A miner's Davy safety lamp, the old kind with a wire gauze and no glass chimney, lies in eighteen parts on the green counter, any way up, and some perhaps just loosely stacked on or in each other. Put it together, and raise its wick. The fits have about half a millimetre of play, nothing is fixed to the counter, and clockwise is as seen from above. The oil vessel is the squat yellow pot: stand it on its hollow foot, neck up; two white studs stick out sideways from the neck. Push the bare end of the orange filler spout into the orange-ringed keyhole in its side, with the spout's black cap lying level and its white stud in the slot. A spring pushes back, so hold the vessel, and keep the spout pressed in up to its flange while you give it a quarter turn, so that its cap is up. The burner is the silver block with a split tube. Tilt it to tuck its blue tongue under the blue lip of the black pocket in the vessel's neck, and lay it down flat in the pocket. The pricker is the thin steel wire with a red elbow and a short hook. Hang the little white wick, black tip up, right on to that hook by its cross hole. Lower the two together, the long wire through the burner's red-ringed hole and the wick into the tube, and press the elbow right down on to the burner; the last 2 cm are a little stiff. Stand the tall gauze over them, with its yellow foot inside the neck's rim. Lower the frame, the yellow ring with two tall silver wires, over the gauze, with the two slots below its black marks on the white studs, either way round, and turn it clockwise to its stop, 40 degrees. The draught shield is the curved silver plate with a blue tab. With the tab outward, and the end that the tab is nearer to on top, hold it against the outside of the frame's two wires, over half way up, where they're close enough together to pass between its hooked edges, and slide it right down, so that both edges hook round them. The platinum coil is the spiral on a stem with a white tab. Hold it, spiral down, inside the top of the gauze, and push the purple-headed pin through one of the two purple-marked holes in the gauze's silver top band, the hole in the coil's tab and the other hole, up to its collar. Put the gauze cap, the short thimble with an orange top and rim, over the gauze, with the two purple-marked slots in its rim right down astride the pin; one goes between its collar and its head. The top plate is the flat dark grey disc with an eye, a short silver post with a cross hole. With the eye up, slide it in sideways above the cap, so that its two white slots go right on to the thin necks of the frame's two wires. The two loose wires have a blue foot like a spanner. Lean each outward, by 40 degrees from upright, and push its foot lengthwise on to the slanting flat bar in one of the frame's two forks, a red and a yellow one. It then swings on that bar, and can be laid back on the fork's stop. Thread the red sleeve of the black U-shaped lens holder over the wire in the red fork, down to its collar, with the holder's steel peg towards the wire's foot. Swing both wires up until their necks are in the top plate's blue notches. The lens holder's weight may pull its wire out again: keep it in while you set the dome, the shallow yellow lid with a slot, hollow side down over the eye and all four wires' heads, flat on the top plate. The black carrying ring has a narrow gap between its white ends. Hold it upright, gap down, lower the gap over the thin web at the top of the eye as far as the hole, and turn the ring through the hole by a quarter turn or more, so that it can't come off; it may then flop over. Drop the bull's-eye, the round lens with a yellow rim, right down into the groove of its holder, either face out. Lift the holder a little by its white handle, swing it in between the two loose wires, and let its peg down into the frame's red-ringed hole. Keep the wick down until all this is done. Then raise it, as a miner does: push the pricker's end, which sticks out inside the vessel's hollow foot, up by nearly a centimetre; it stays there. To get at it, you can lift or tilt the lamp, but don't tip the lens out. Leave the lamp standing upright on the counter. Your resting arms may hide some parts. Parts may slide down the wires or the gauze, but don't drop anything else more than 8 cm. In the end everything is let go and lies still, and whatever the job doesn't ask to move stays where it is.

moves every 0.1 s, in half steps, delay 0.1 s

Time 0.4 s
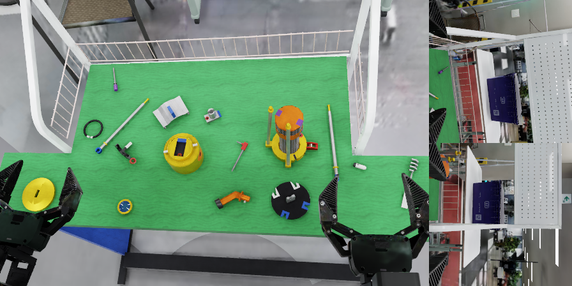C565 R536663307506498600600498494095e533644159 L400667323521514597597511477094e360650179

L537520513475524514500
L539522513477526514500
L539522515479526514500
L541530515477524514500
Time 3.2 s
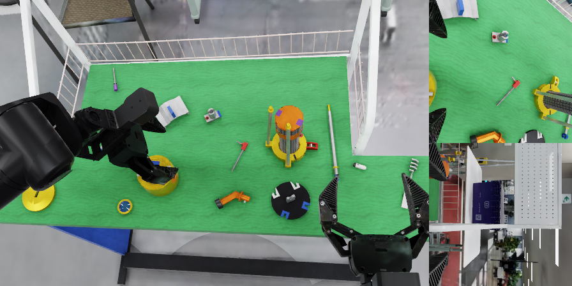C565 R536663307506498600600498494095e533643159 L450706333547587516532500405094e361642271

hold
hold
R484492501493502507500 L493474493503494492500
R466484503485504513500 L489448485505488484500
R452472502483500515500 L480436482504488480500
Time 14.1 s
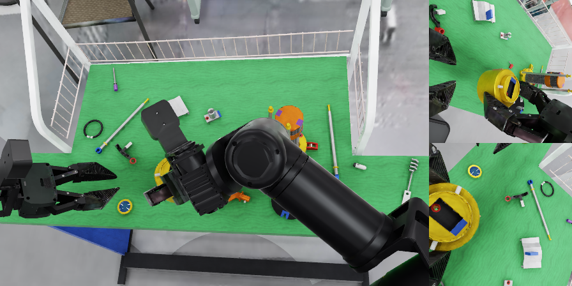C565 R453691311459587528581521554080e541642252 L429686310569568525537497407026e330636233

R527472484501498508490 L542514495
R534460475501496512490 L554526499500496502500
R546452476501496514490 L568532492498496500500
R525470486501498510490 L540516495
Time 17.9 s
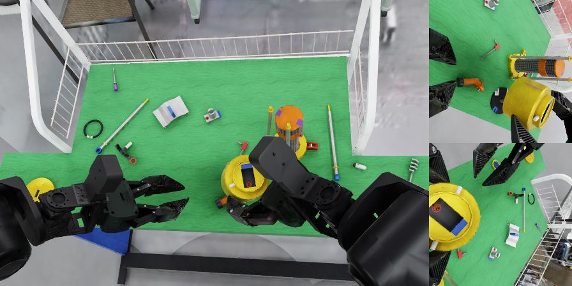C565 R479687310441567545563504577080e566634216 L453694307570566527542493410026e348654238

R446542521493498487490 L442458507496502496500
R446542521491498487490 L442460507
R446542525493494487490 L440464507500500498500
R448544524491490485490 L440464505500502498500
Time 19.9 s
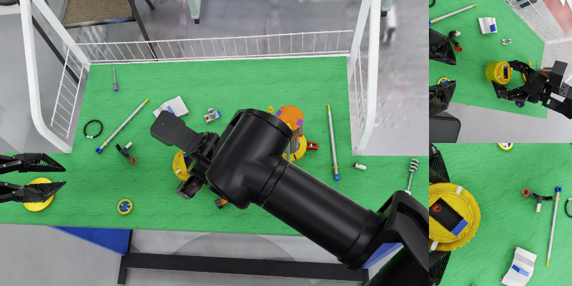C565 R454713325458587526551499586080e536642255 L403674312575564518523500403026e322625221

R500514498
R500518496
R500516496
R498510498
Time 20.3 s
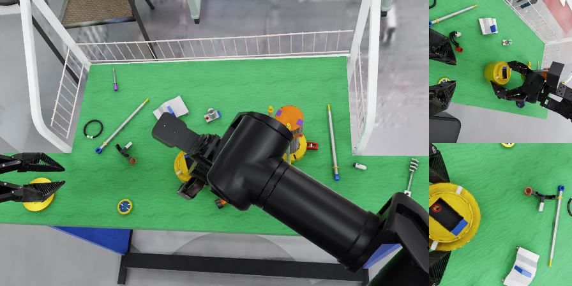C565 R454716325458587526551499586080e536643255 L403674312575564518523500403026e322625221

R498504498
R498502496
R498500496
R498500496
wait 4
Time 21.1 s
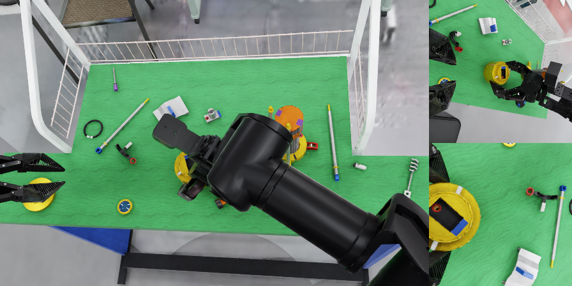C565 R454716325458587526551499586080e536643255 L403674312575564518523500403026e322625221

hold
R500500500500498500515
R500500500500500500515
R500500502500500500513
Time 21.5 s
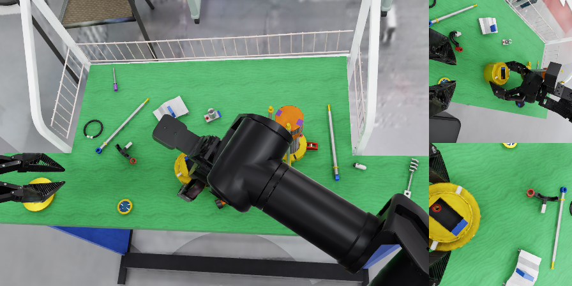C565 R454716325457587526550499586086e536643255 L403674312575564518523500403026e322625221

R502502500500500500508
R502504498
R502506498
R502504498
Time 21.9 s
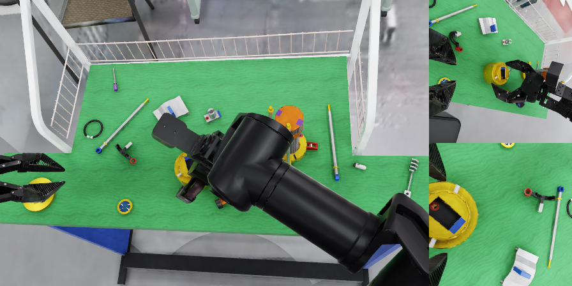C565 R454716325457587526550499586095e537642255 L403674312575564518523500403026e322625221

R502504498
R502504498
R502506498
R502506498
R502504498
R502504498
R502504498
R502504498
R502504498
R502504498
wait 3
R509480493
R519460488
R523448492
R521448492
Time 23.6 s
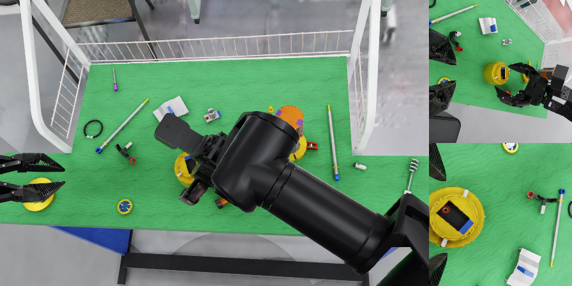C565 R458709322457587525550500586095e541639255 L403674312575564518523500403026e322625221

R523464492502486496500
R527482490503472492500
R529494488505468486500
R527498482503466484500
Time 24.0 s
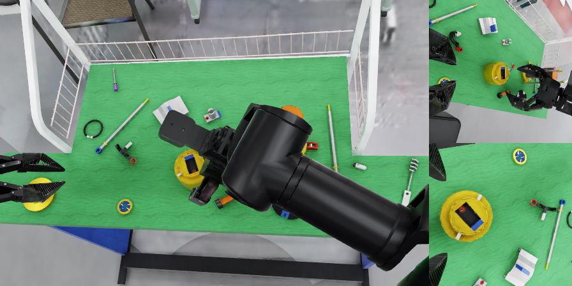C565 R464706320460590518533496594095e546632257 L403674312575564518523500403026e322625221

R521496482503464484500
R525498482504466482500
R518498478504466480500
R516496477502466480500
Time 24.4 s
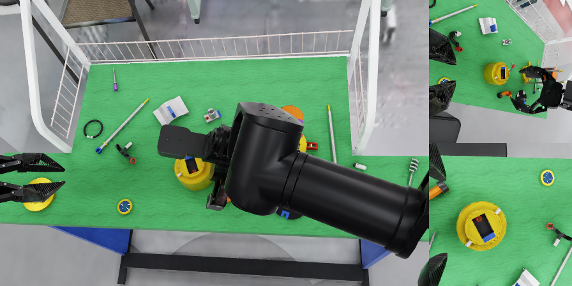C565 R468706316468594512508491599095e549622261 L403674312575564518523500403026e322625221

R514496477500466480500
R512498475500468480500
R510498475500468480500
R508500477498470480500
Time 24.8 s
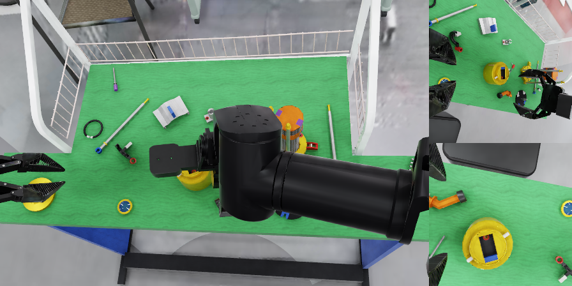C565 R471706311481598505484491598095e547615265 L403674312575564518523500403026e322625221

R505500486499480486500
R505500488499484488500
R507500485499480486500
R503498486499478486500
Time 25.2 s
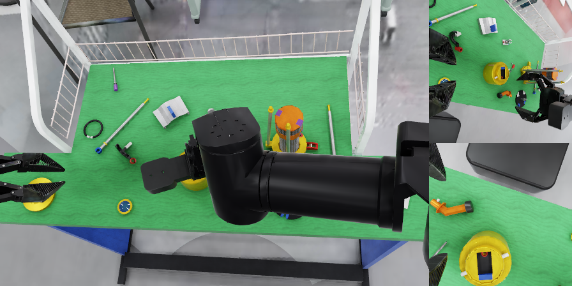C565 R472706309489599503472494596095e544611269 L403674312575564518523500403026e322625221

R505500486499474482500
R505502486498472476500
R503502492499482484500
R502500500500494496500
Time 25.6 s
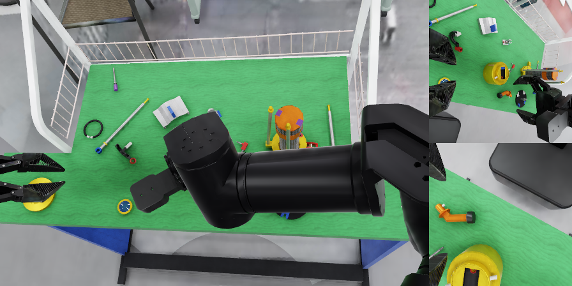C565 R473706306501600501456500590095e540607273 L403674312575564518523500403026e322625221

R504500504
hold
hold
hold
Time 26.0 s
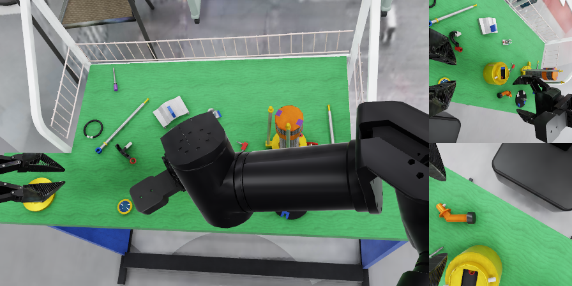C565 R473706307501600501456500590095e539606273 L403674312575564518523500403026e322625221

hold
R498514500500502500460
R498526502500502500460
R496530498498502500460
R498524500498500500460
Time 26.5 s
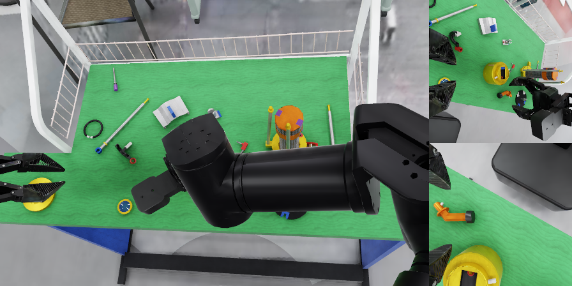C565 R473710307501600500457500590056e538608273 L403674312575564518523500403026e322625221

R498518498500500500465
R498516498500500500476
R498516498500500500486
R498518500500500500495
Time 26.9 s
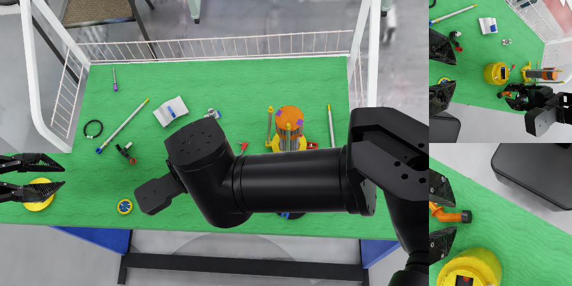C565 R473713307502600500457500590028e537610273 L403674312575564518523500403026e322625221

R498518498
R498512498
R498506498
R496502498
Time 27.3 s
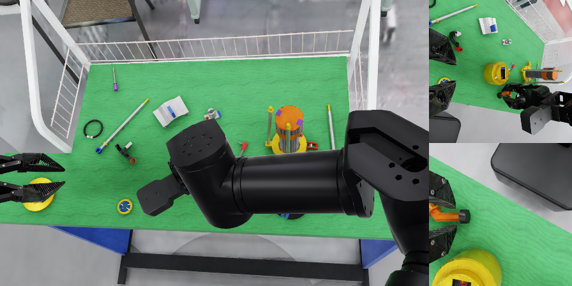C565 R473715307502600500457501590027e537611273 L403674312575564518523500403026e322625221

R496502498
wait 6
R500500500500500500474
R500500500500500500474
R500500500500500500482
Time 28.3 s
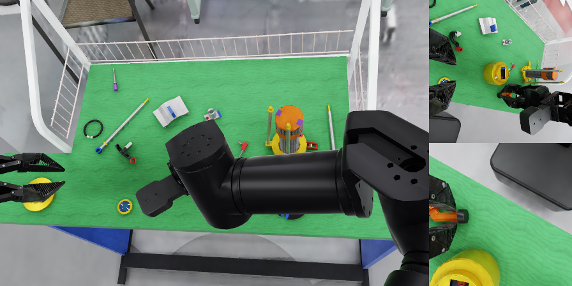C565 R473715307502600500457501590013e536611273 L403674312575564518523500403026e322625221

R500500500500500500489
R500500500500500500489
R500500500500500500489
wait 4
R500484500
R500468500
R500454502
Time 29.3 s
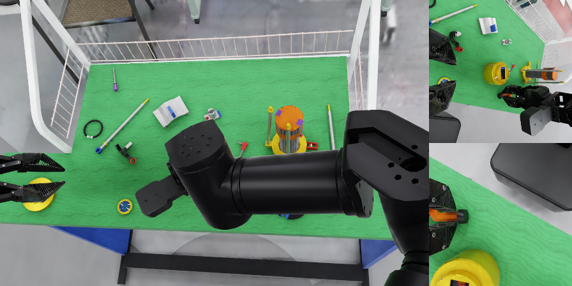C565 R473712307502600500457501590013e537609273 L403674312575564518523500403026e322625221

R498450502
R498468502
R498488502
hold
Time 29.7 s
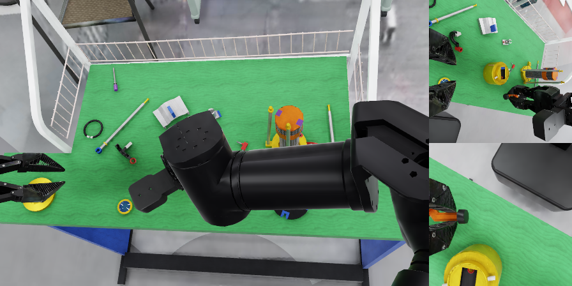C565 R473707307502600500457500590013e539607273 L403674312575564518523500403026e322625221

hold
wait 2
R506492498501508508490 L525516506500494500540
R512484497499514516490 L549532512498488498540
R510490497499510512490 L538520503498494498540
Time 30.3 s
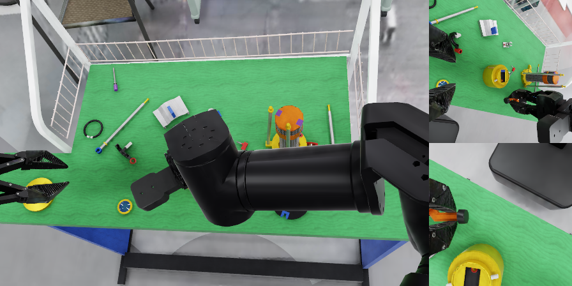C565 R475705307496600500462498593013e543607270 L408678313574564521528498404058e323627222

R506490498501510512490 L537520505500492498540
R510484495501514516490 L549530514502486496530
R518480497500516518490 L563538507500486494519
R518478497500516520490 L561536509502486496508
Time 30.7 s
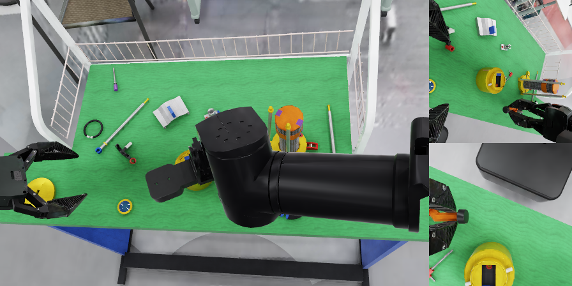C565 R478702306484599501473495596013e552608263 L417685316573562529538498408093e327634224

R520478496502516520490 L561536509502484496500
R522476498502516520490 L561536507502484496500
R520474496500516520490 L561538507504484496500
R524474498500516520490 L563538507503482494500
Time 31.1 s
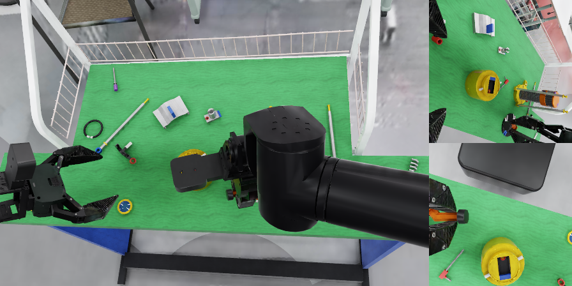C565 R483697305471596504485492599013e562608252 L430693318571558540550499413094e336645223

R524474498502516520490 L561538505501482494500
R526474500502516520490 L559538505504480496500
R524472498500516520490 L559538507506480496500
R526474500500516518490 L562540501503480494500
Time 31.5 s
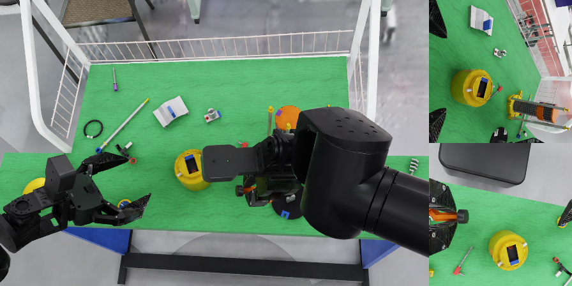C565 R488691305458590508499491600013e569606240 L442701320566554553563500422094e347656220

R528474500501516518490 L560542503504480496500
R528472500502516520490 L562542503504482496500
R528474498500516520490 L561540505506482496500
R534470499500520522490 L534522503504490496500
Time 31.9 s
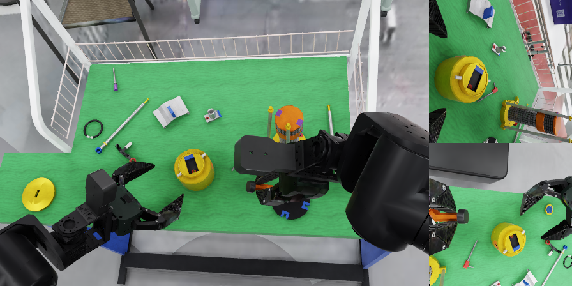C565 R493685304446583513512492599013e574604229 L453708321560550563572500431094e357662217

R542464499500524526490 L512510497
R528480500499516514490 L496502500
R524484500499512512490
R522476496500514518490
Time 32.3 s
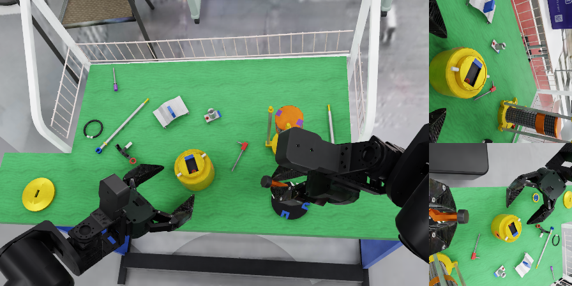C565 R498680303438576518522495597013e577601220 L454709321560550563573500431094e360664216

R534480499501518516490
R516490501501510510490
R514494499499506508490
R514492497499506508490
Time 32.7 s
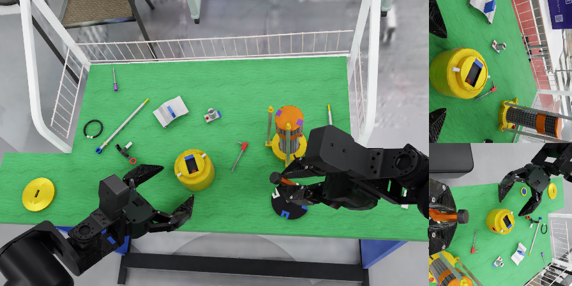C565 R502677304433570524531497595013e578599213 L454709321560550563573500431094e360664216

R518494495499508508490
R512494495501508508490
R514496497500508506490
R512494497499506508490
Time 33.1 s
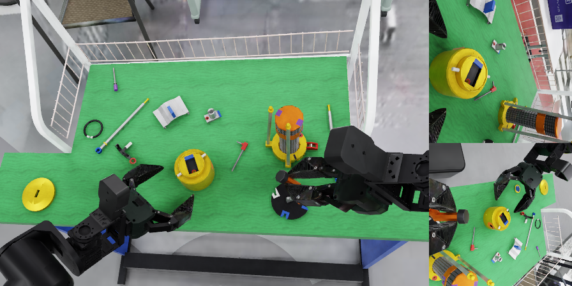C565 R505675303431566528536498593013e578597210 L454709321560550563573500431094e360664216

R512494497499506508490
R510500497
R504502498
hold
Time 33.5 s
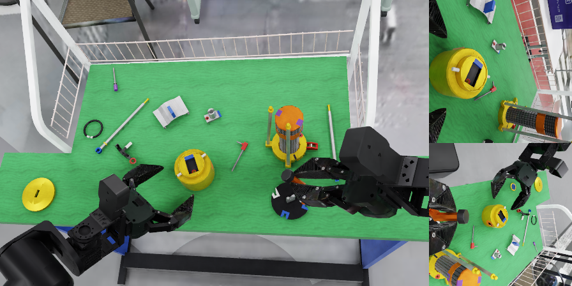C565 R507674303429564530539500592013e578597208 L454709321560550563573500431094e361664217

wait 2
L509508511
L518514519
L520514518
L515510513500498502500
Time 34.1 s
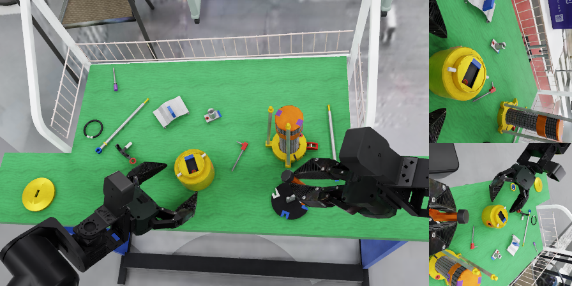C565 R507674302429564530539500592013e578597208 L456711324559550563573500432094e363665219

L511508511
L511508511
L509510511
L511508511
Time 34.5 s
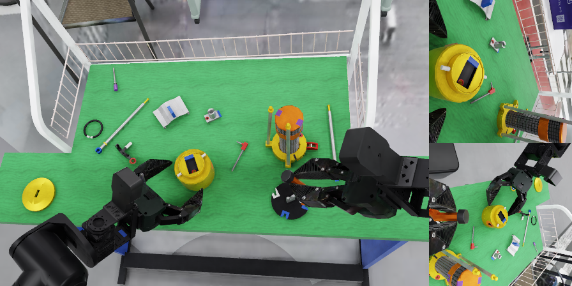C565 R507674302429564530539500592013e578597208 L458712325559550564573500432094e365666220

L511508511
L507504507
L504502504
hold
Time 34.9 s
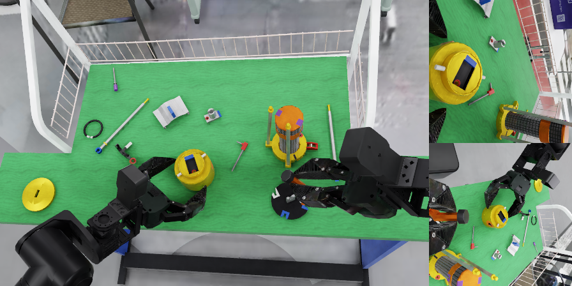C565 R507674302429564530539500592013e578597208 L459713327559550564573500432094e367666222

hold
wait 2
L500500500500500500460
L500500500500500500460
L500500500500500500460
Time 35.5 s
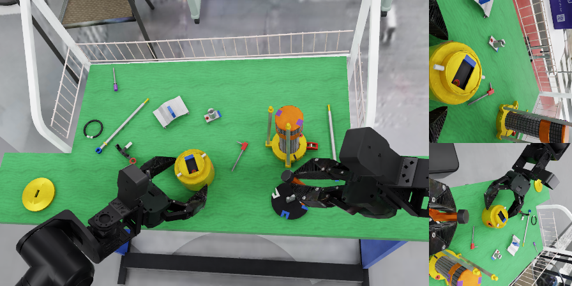C565 R507674302429564530539500592013e578597208 L459713327559550564573500432081e367667222

L500500500500500500460
L500500500500500500460
L500500500500500500460
hold
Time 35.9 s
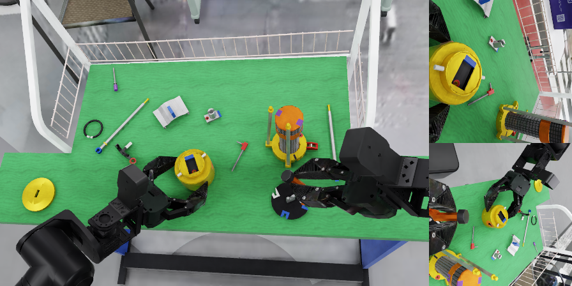C565 R507674302429564530539500592013e578597208 L459713327559550564573500432081e367667222

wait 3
L500484500
L500470500
L502452504
L503440508
L503456508
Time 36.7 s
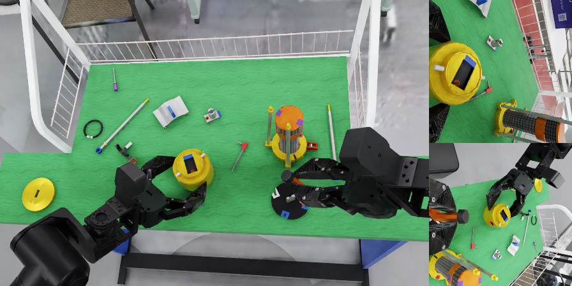C565 R507674302429564530539500592013e578597208 L459708326558552563573500432081e366666222

L501476508
L498492504
L498492504
L500490504
L500490504
L500492504
L500492504
L500492504
L500492504
L500492504
L500492504
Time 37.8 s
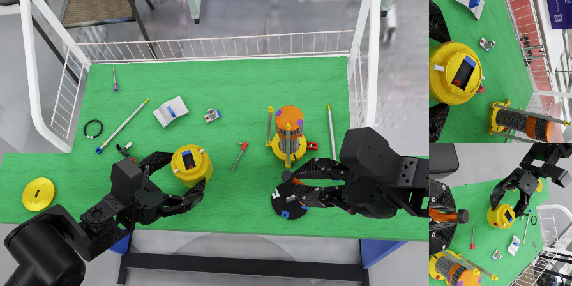C565 R507674302429564530539500592013e578597208 L459706327559551563573500432081e366666223

L500494502
hold
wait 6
R489500511494508499490 L492472499500498506490
R476502520488516499490 L482446496503494512490
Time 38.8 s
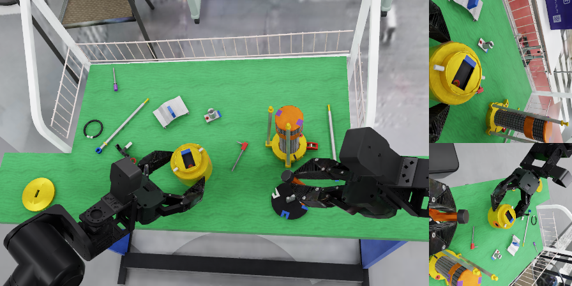C565 R506675304431566531544504590013e578597210 L458703326556553564574503433081e366666223

R464494525488516499490 L480424498509494515490
R470494525488518497490 L482424496511496517490
R472494524490516497490 L484428495511498517490
R472494522488516499490 L485428493513498517490
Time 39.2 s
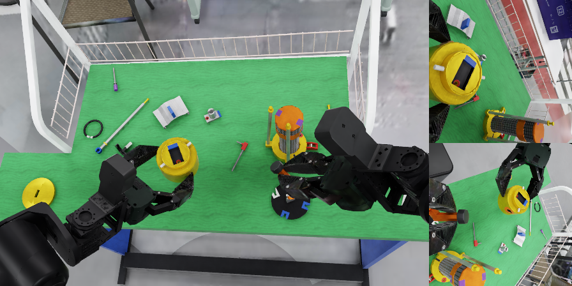C565 R500675308436570533556512582013e577599216 L453689325546554570575517437081e366666227

R474496522486518499490 L483426493516498519490
R476496522488516499490 L487428491515498517490
R474496526486522497490 L494456497509498507490
R470498529482526498490 L502486500
